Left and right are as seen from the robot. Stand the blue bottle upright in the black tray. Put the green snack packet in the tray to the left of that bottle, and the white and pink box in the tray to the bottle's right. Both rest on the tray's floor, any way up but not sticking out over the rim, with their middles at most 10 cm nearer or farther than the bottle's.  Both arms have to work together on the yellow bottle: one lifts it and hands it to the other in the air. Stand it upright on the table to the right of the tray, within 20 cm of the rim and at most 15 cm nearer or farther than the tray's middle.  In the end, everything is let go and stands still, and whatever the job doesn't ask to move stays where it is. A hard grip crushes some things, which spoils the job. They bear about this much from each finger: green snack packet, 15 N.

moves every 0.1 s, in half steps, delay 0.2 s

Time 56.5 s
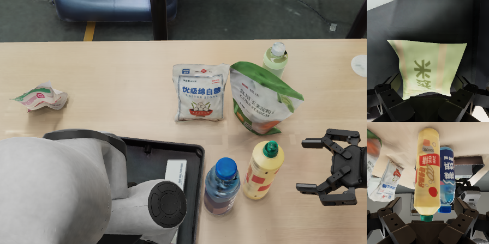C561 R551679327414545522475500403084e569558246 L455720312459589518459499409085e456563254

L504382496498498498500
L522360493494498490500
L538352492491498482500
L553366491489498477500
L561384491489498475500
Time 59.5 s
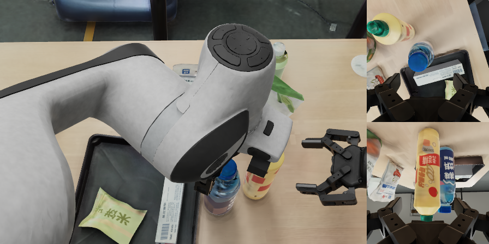C561 R551679327414545522475500403084e569558246 L511664321500600502459502409085e437556237

L523526515
L523522517
L521516517
L519514517
L519512517
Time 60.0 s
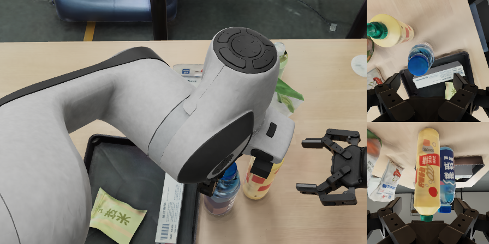C561 R551679327414545522475500403084e569558246 L512667321499600501459500409085e440556238

L519512515
L515512515
L511512513
L506508508
L502502502
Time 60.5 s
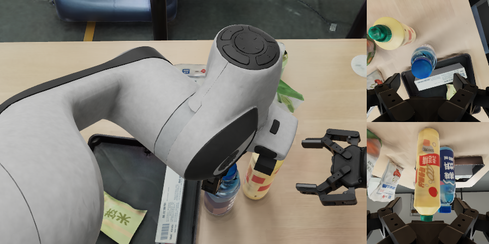C561 R551679327414545522475500403084e569558246 L514668322500600500460500409085e442556239

hold
L498494496
L496494496
L496494496
L496494494
L496494494
L496494494
L496494494
L496496494
L496498494
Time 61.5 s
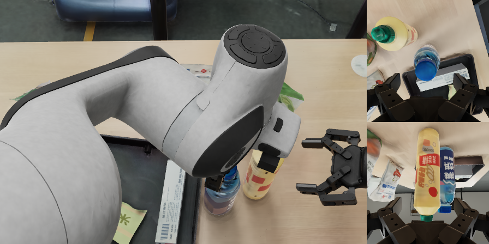C561 R551679327414545522475500403084e569558246 L515669323500600500460500409085e445557240

L496500494
L494502494
L494504494
L496502496
L498502498
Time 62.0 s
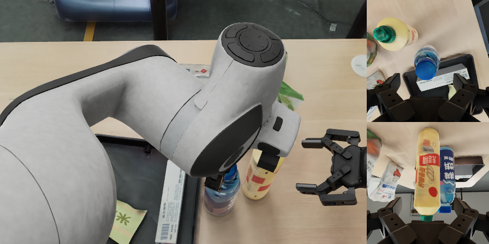C561 R551679327414545522475500403084e569558246 L515668323500600500460500408085e444557240

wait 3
L506516504
L512534509
L512548509
L511558513
L511552517
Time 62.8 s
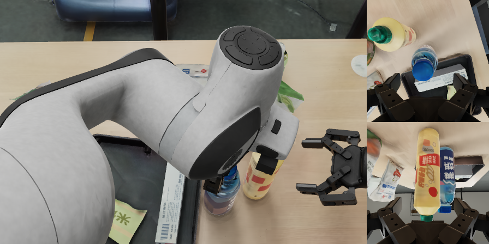C561 R551679327414545522475500403084e569558246 L515669322501600499459499409085e444557240

L509542518
L511528519
L511520519
L511516519
L511516519
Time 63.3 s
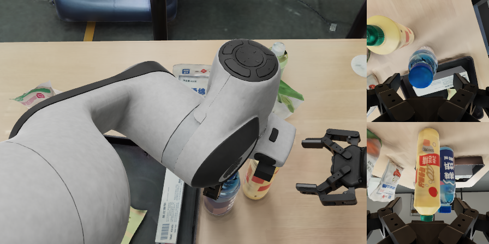C561 R551679327414545522475500403084e569558246 L515674321500600499459499409085e446557241

L509512516502500500460
L507506514502500502460
L506494510502500502460
L506484510502500502460
L506478508500500500460
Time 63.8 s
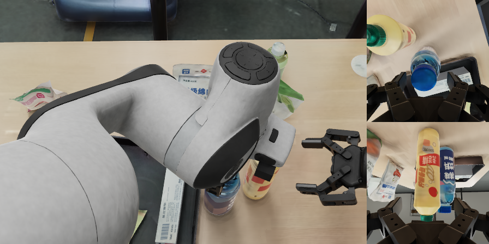C561 R551679327414545522475500403084e569558246 L515676323501600500459500409058e448558241

L502476506500500502461
L502468504500500502463
L502460504500500502463
L502438504500500502463
L502416506
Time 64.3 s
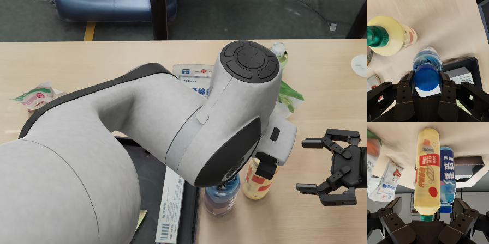C561 R551679327414545522475500403084e569558246 L516676323501600500459500409037e448558241

L492384506
L482358505
L444346507
L411346510
L418382506
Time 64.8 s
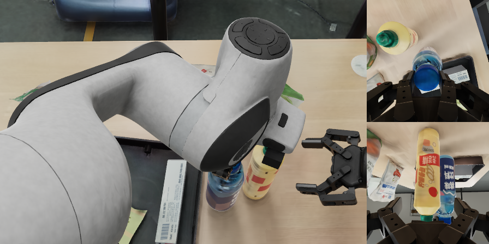C561 R551679327414545522475500403084e569558246 L516666324500600498459498409037e445557240

L408410504
L406436501
L402452501
L394464501
L390468501
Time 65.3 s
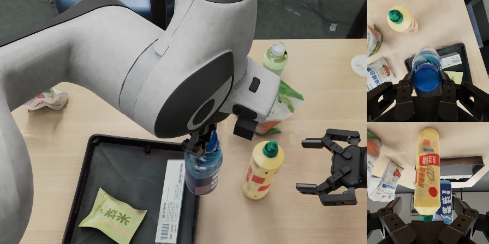C561 R551679327414545522475500403084e569558246 L504651327501600499460499408037e433556235

L386474498
L386478496
L388486495
L390494495
L404514493
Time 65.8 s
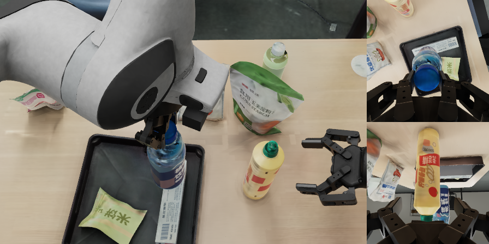C561 R551679327414545522475500403084e569558246 L486651330500600498460499408037e426556232

L418532494
L450552494506502498490
L476564493506502498490
L494568492506502500490
L502572496506502500490
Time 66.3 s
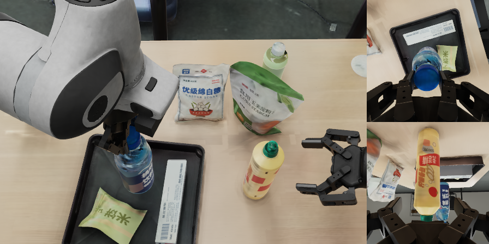C561 R551679327414545522475500403084e569558246 L472659330500600497461498408037e422556230

L504564502506502502490
L506554506
L504536508
L506520510
L506504510
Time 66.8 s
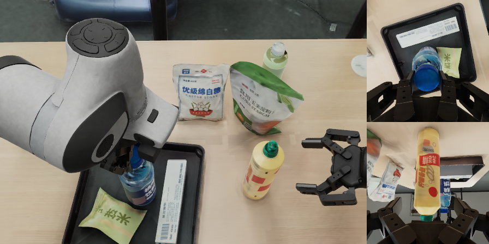C561 R551679327414545522475500403084e569558246 L472673327500600499460499408037e425556232

L506500506
L504500504
L504500504
L504500502
L504500502
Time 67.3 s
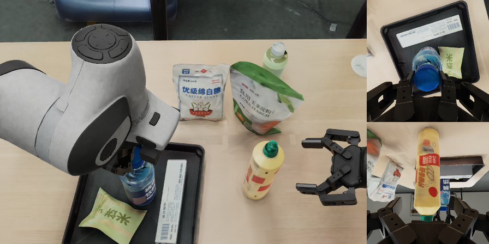C561 R551679327414545522475500403084e569558246 L472674328500600500460500408037e427556234

L504500502500502500540
L504500500500502500540
L504500500500500500540
L502498500500500500538
L498500500500500500525
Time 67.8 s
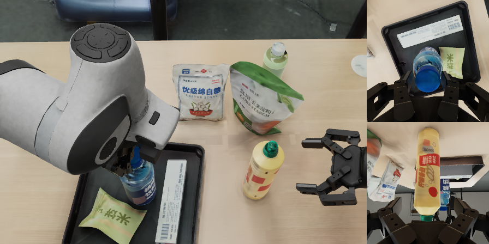C561 R551679327414545522475500403084e569558246 L473674329500600500459500409054e426556234

L496498500500498500512
L496478500
L498458498
L498436498
L496418494
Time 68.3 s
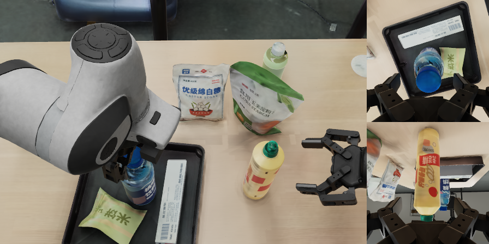C561 R551679327414545522475500403084e569558246 L473674329501600501459501409085e426556234

L497414488
L495418484
L491440484
L489462483
L487476483
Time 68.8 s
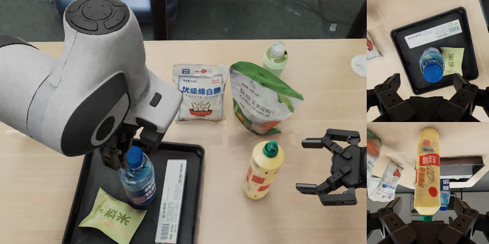C561 R551679327414545522475500403084e569558246 L474664331502600500459501409085e423556232

L485484483498498506500
L485484483498498506500
L487484485500498506500
L489484489
L490486494
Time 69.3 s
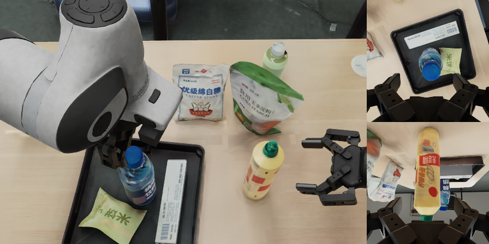C561 R551679327414545522475500403084e569558246 L474662330502600499459500409085e422556230

L492492496
L494498496
L498504498
L500506498
L502508496
